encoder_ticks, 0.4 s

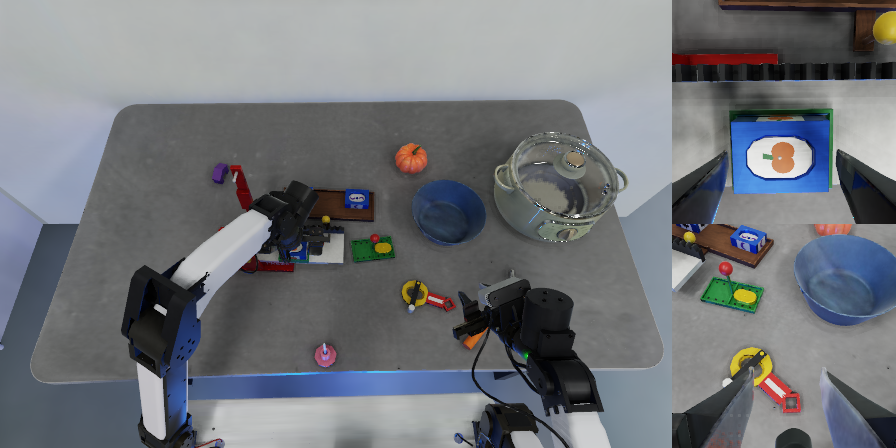R joints 1 35 36 -40 -15 -14, 237 -258 180, 72 26 -64, 34 -94 1, 39. L joints -32 115 93 -53 -8 -27, 391 88 68, 23 -1 -97, -6 -100 0, 66. Camera -2 3 914, 47 -1 -88, -3 -100 0
2057,2442,2455,1592,1877,1894,39,1689,3354,3105,1446,1958,1739,66

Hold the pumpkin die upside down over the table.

2057,2441,2455,1592,1877,1894,40,1693,3357,3088,1470,1964,1747,26
